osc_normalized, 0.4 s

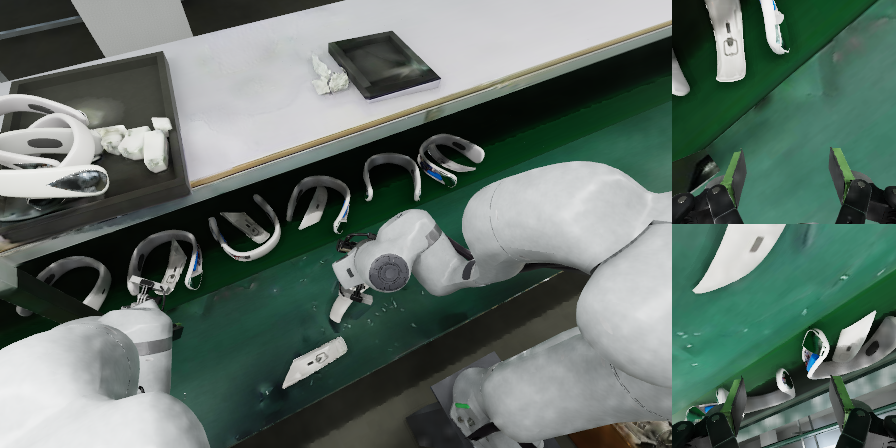R 449 -162 127, 54 -18 -82, 58 78 22, 77. L 489 373 99, 37 -14 -92, -61 -79 -13, 77. Camera 84 86 952, 48 -23 -85, -43 -90 0

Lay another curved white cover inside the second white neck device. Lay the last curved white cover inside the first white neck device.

[0.001, 0.000, 0.002, -0.003, 0.001, 0.003, -0.77, -0.008, -0.002, 0.002, 0.000, 0.000, 0.000, -0.76]
